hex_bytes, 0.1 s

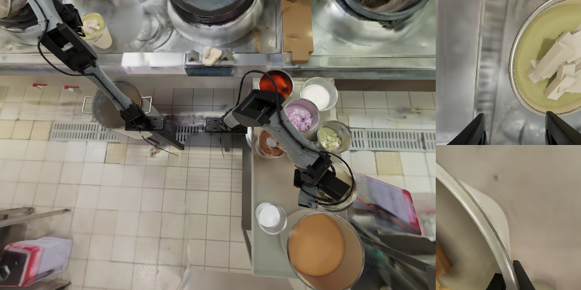R 320 750 -20, 29 93 -21, -93 33 14, 6. L -673 658 678, -15 96 24, -14 -26 96, 46. Camera 870, -6 98 19, 100 6 0

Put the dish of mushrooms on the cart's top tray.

8008008007FB7F77FEFFF8038017FC8008008008A7
